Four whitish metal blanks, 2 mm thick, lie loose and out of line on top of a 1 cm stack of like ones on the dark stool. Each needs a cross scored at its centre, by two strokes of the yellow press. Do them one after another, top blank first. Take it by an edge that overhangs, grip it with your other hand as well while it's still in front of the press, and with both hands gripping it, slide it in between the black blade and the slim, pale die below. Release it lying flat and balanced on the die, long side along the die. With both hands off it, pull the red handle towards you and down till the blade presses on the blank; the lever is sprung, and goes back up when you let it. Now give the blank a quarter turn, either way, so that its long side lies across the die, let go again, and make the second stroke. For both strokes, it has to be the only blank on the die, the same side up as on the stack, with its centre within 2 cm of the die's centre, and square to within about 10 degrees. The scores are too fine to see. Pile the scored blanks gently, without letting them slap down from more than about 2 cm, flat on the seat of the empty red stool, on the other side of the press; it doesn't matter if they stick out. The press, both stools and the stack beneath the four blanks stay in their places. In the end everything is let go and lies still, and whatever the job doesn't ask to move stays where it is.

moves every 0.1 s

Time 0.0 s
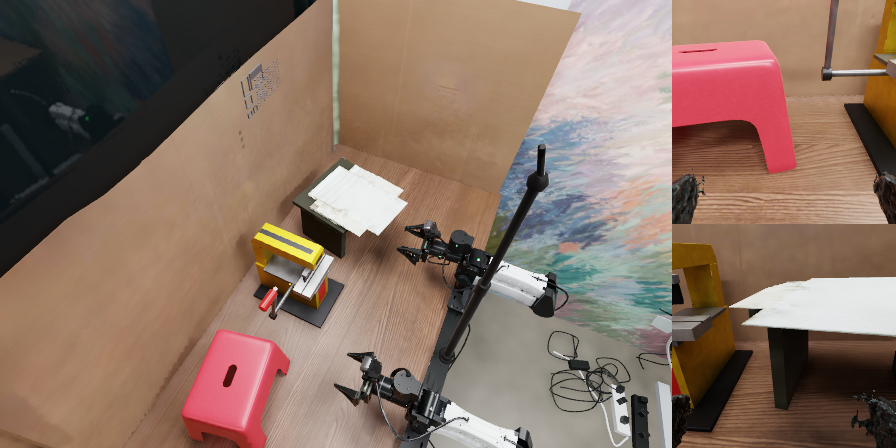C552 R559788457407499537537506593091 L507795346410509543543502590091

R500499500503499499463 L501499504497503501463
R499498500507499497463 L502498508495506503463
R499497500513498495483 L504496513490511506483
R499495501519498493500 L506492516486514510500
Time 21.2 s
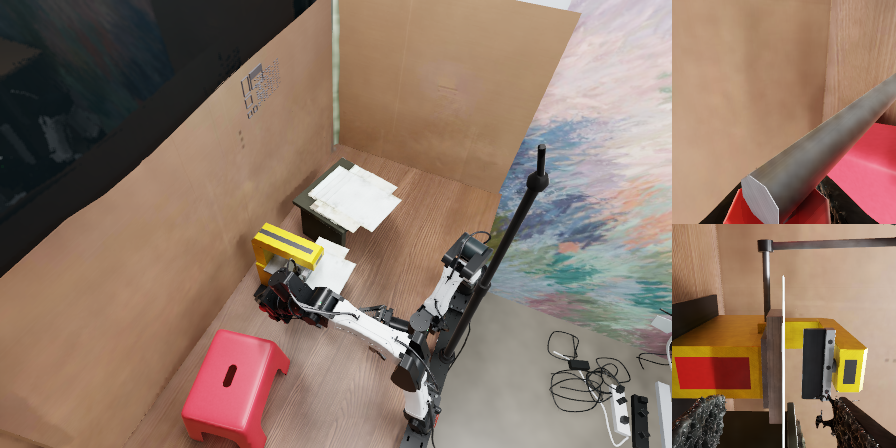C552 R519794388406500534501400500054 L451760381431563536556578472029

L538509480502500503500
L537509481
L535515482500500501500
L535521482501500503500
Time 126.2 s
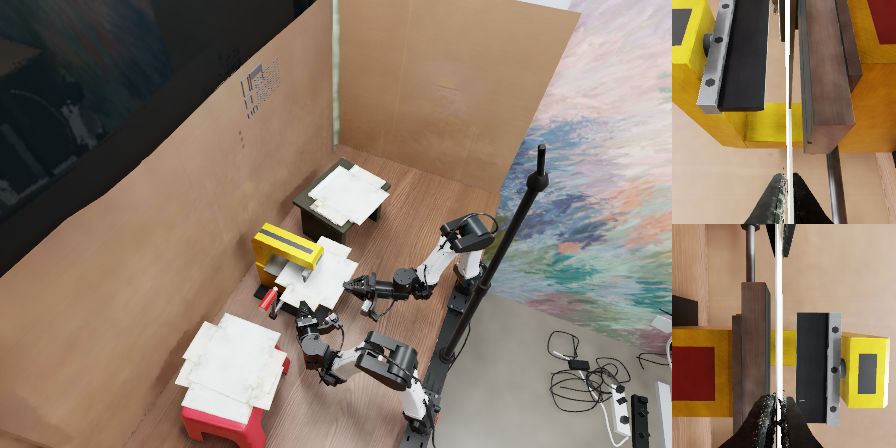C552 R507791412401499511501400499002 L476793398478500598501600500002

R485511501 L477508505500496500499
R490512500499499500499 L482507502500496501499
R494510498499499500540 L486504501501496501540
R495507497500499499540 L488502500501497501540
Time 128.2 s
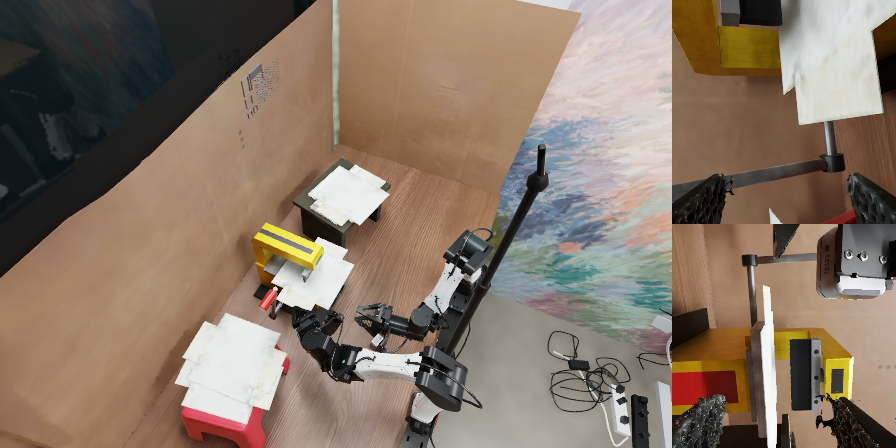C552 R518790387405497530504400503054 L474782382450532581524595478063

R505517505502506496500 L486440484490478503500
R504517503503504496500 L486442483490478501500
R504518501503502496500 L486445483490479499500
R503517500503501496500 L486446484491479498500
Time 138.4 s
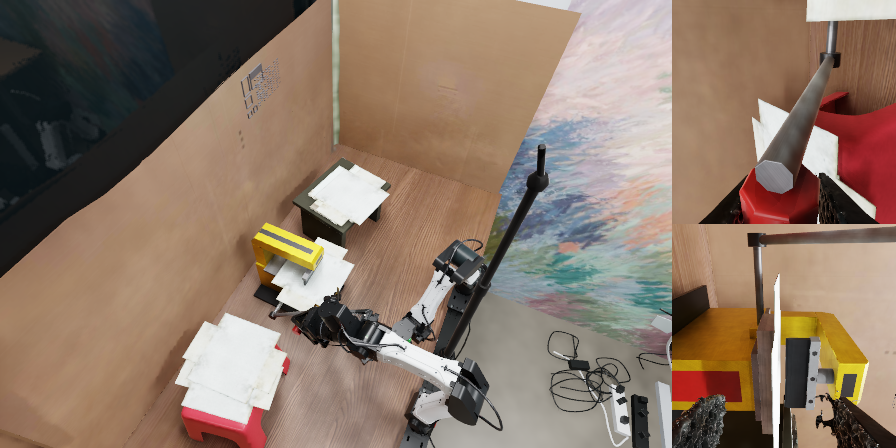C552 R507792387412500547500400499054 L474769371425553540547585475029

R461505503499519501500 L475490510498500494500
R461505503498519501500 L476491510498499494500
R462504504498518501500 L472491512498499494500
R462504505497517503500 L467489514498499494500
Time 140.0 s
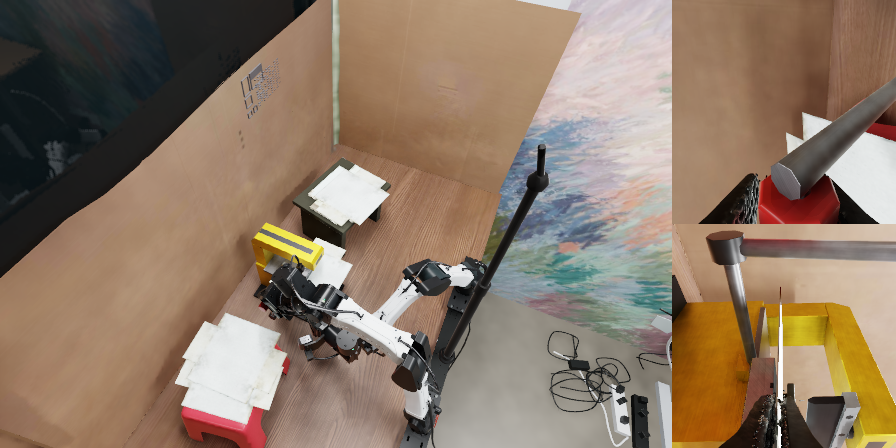C552 R479793393428499569502400501002 L452757382432563536556577471029

R510504496502484498499 L495507499
R516498495500478500499 L497505500
R521498496500475500499 L499503501
R523498495501473500499
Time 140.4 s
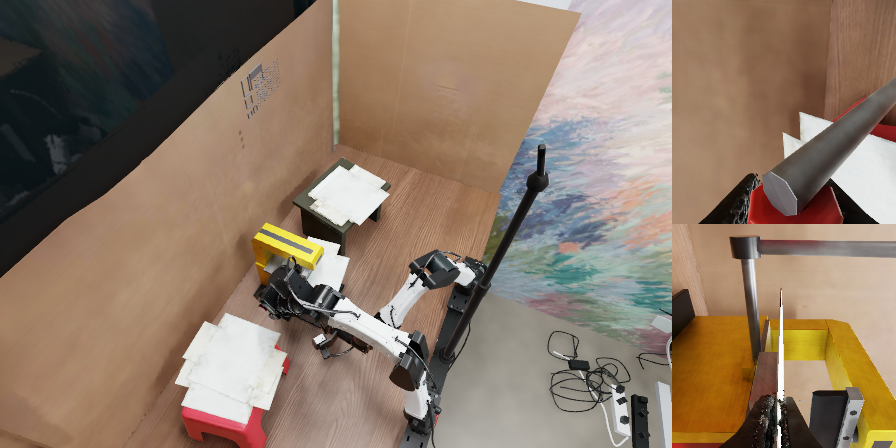C552 R485794393415499553501400500002 L451759382432564536557577471029

R524498495501472500499
R525498495501471500499
R525499497501471500499
R524499497501470500499
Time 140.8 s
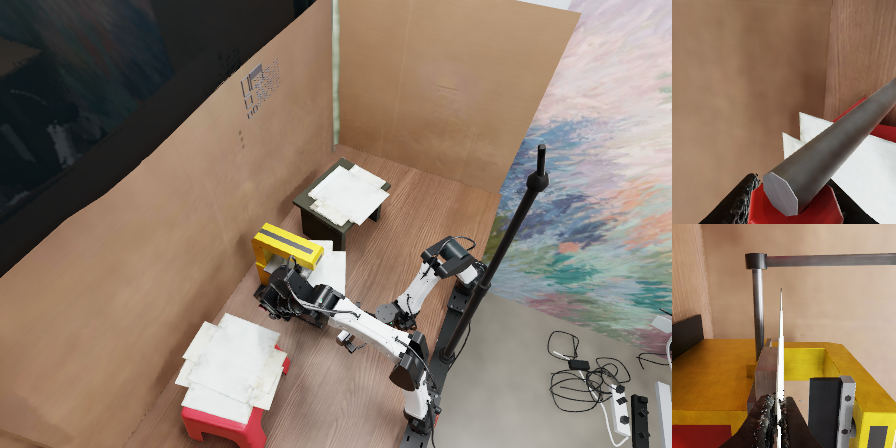C552 R496794394404499529501400500002 L451759382432564536557577471029

R523499499501470500499
R524499500501469500499
R525499500501469500499
R526499500501468500499
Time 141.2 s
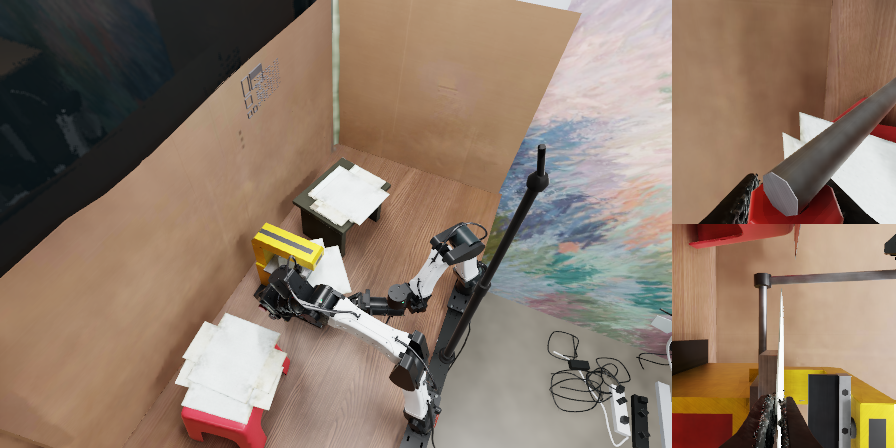C552 R504794398400500502500400500002 L451759382432564536557577471029

R526499501501467500499
R526499500501466501499
R526500500501465501499
R527500499501465501499
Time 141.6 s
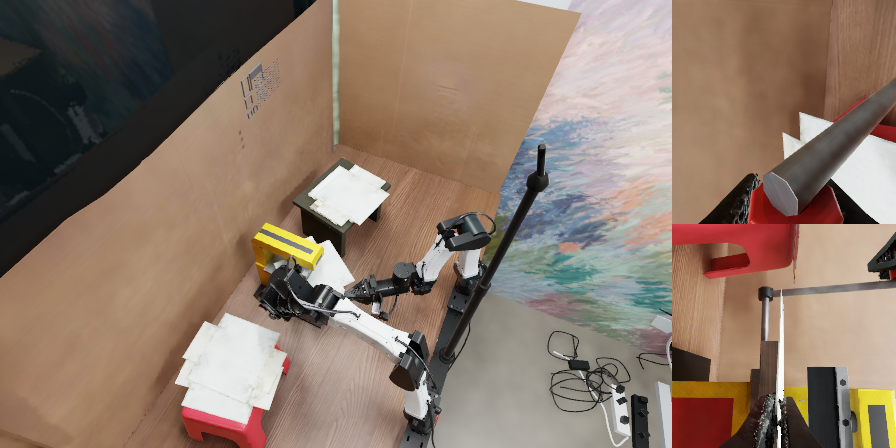C552 R510794405403500477500400500002 L451759382432564536557577471029

R526500501501465500499
R526500502501465500499
R524500503501465500499
R523500502501467501499
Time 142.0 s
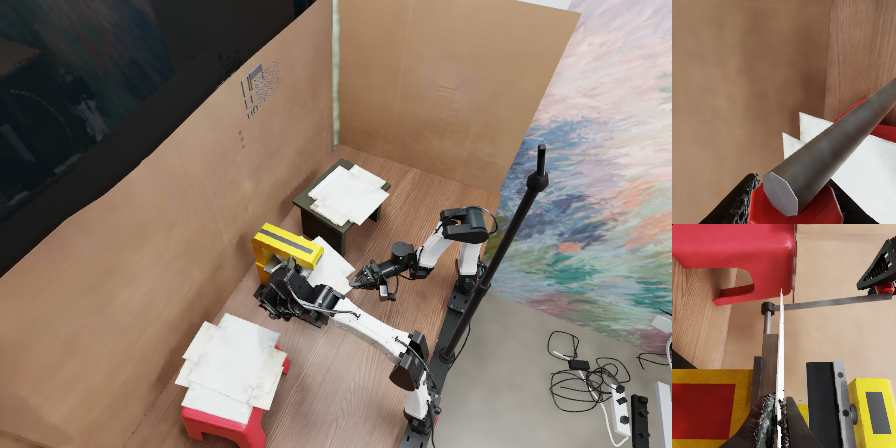C552 R514794414411500455500400500002 L451759382432564536557577471029

R519500496501472501499
R514500495501475501499
R510499497501478501499
R509499498501480501499
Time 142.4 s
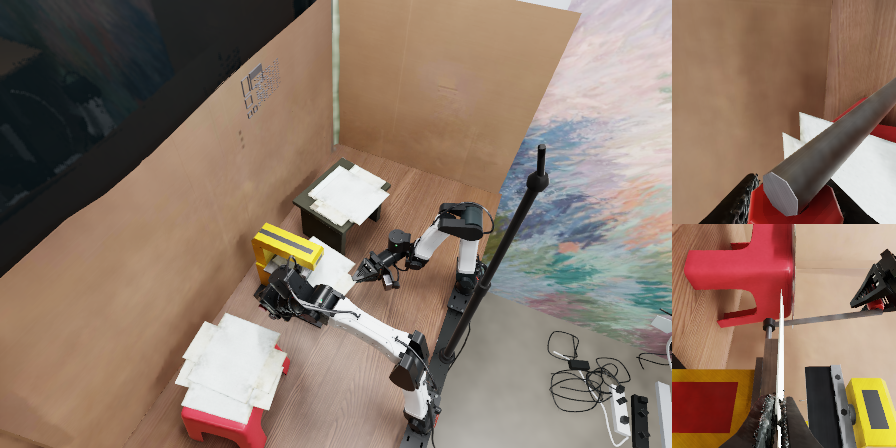C552 R517794418419500441500400501002 L451759382432564536557577471029

R508499497501482501499
R508500494501485501499
R506500495501487501499
R505500496501489501499
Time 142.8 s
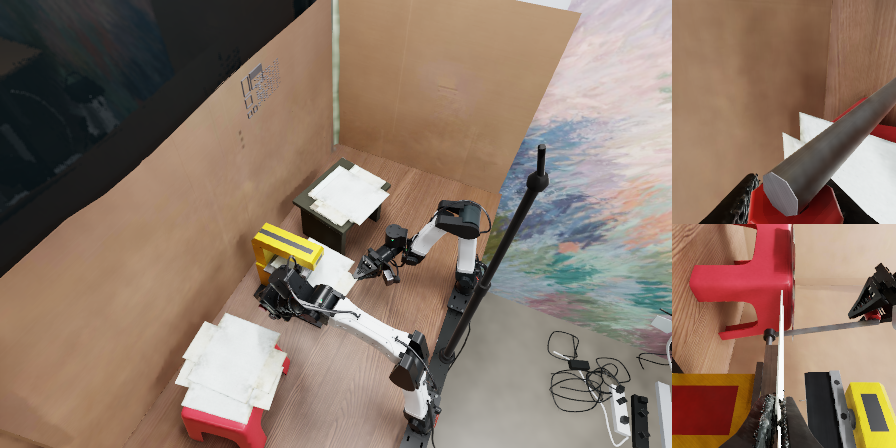C552 R517794419425500434499400501002 L451759382432564536557577471029

R503500499501490501499
R502500501500491501499
R502500499500492501499
R502500497500493501499
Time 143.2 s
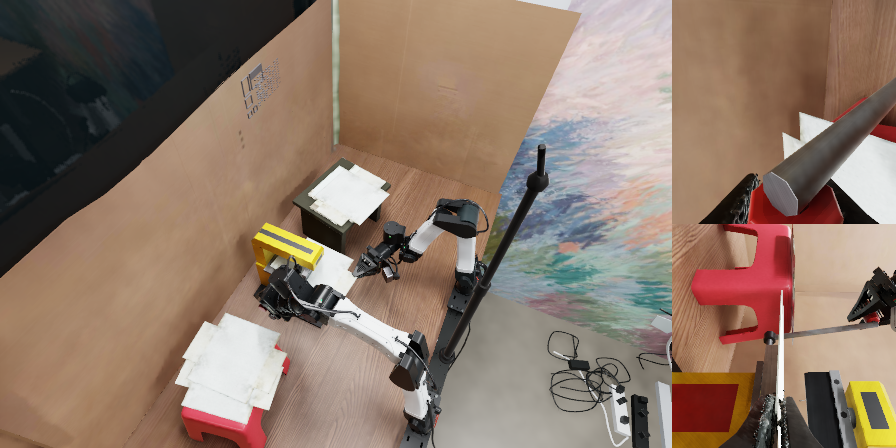C552 R517794421427500431500400501002 L451759382432564536557577471029

R502500496500494501499
R502500495500494501499
R502500495500495501499
R502500495500495501499
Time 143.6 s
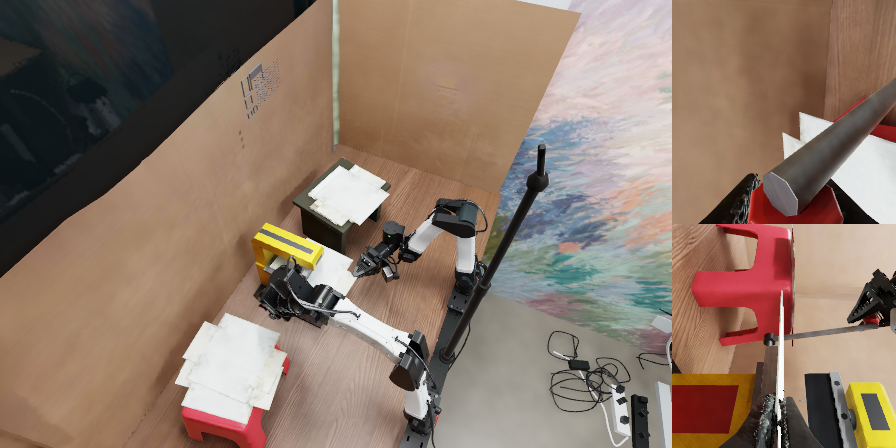C552 R517794421428500430500400501002 L451759382432564536557577471029

R503500496500496501499
R503499496500497500499
R502499498
hold
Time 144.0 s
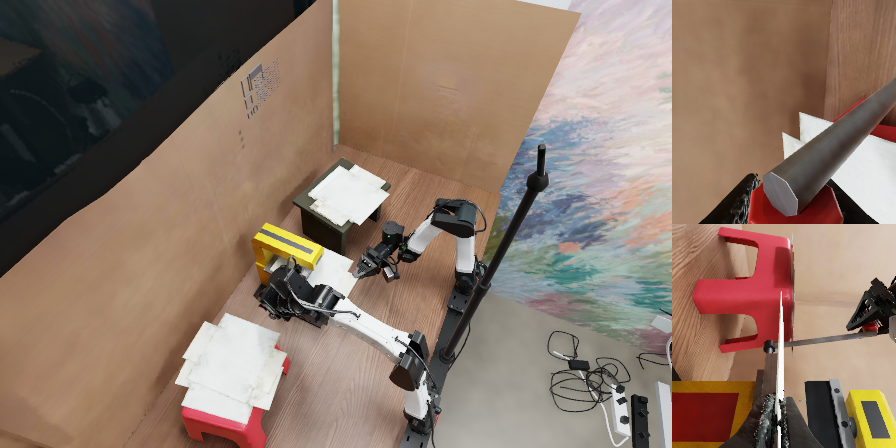C552 R518794420431500428500400501002 L451759382432564536557577471029

hold
hold
hold
R499499500500500500540
R499499500500500500540 L500500500
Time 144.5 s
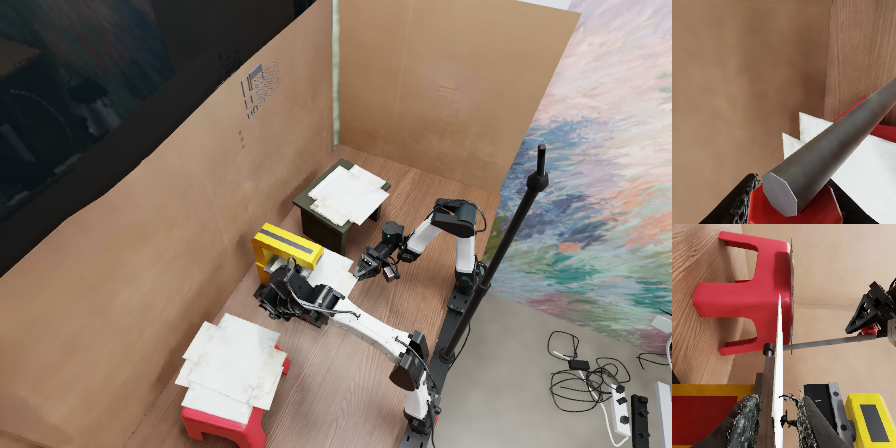C552 R518794419432499427500400500029 L451759382432564536557577471029

R499499501500501500535
R498501502500502500514
R505501509500502500506 L506502496
R512501515 L512503493501500501500
